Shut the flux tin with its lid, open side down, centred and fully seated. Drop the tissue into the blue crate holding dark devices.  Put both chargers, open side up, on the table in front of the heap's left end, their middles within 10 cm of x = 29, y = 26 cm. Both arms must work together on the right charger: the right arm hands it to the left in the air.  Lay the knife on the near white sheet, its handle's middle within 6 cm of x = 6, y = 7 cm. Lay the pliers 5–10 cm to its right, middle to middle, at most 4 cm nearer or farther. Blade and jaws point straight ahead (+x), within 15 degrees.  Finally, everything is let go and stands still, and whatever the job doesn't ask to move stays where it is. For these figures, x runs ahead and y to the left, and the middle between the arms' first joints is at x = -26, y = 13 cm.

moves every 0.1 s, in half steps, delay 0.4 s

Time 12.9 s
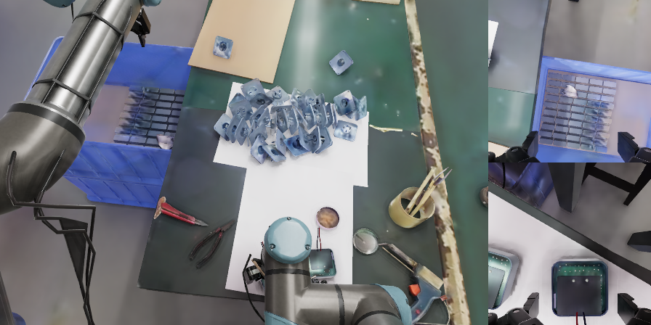C563 R520716285500600501406500465087 L423667419500600500400500496088

hold
hold
R500504500
R500510500
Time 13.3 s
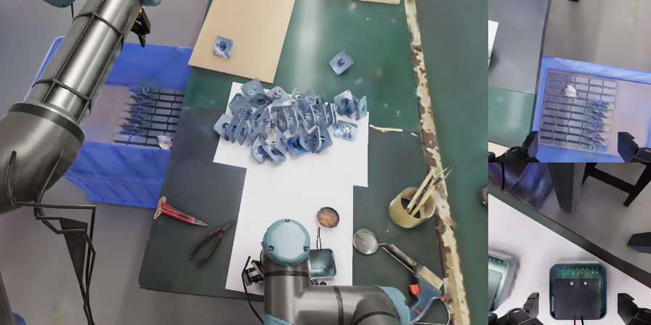C563 R520717284500600501407500464087 L423667419500600500400500496088

R501514498
R501516498
R501516498
R501514498
R501512498
R501512498
R501512498
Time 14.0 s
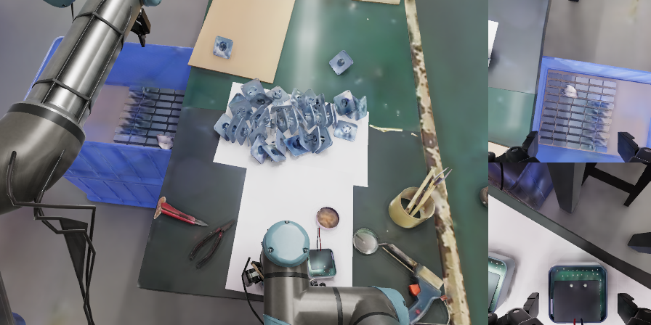C563 R520718283500600501407500464087 L423667419500600500400500496088

R499510498
R499510498
R499508498
R499508498
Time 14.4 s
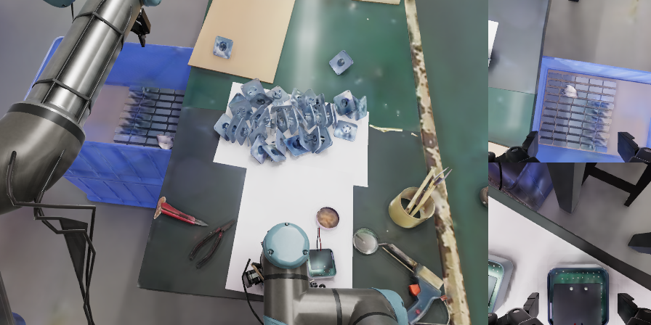C563 R520720283500600501407500464087 L423667419500600500400500496088

R499508498
R500508500500498500500
R502510499
R502510499
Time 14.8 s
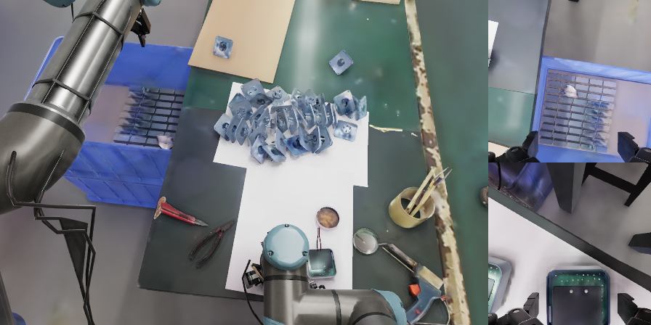C563 R520721283500600501407500464087 L423667419500600500400500496088

R501510498
R501508498
R499506498
R500504500
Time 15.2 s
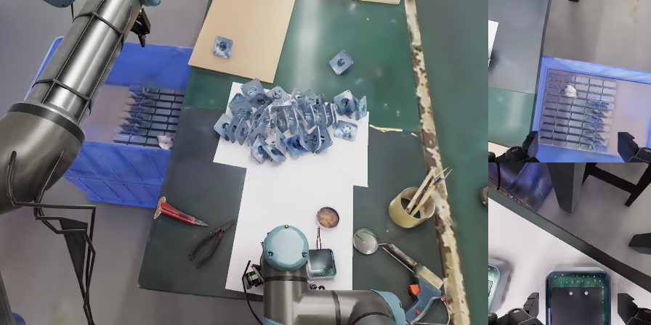C563 R520722283500600501407500464087 L423667419500600500400500496088

hold
hold
hold
hold
